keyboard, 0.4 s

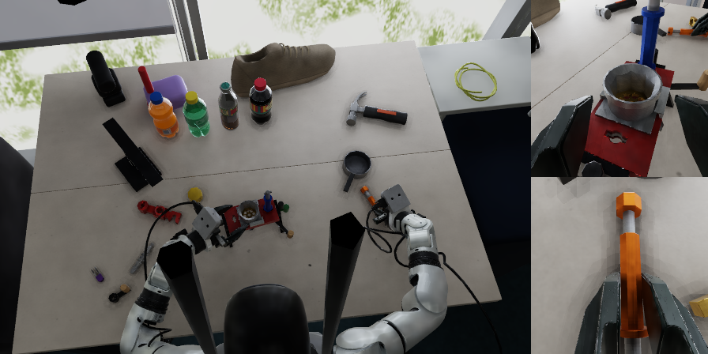R 285 1031 417, -32 72 61, 89 0 46, 14. L -77 938 357, 75 26 61, 63 0 -78, 58. Camera 1047, -1 90 44, 100 1 0

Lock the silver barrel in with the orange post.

R> a7 r24 s4 i1 q1 j3 x14 L> d2 r13 s19 k6 e10 l6 x11
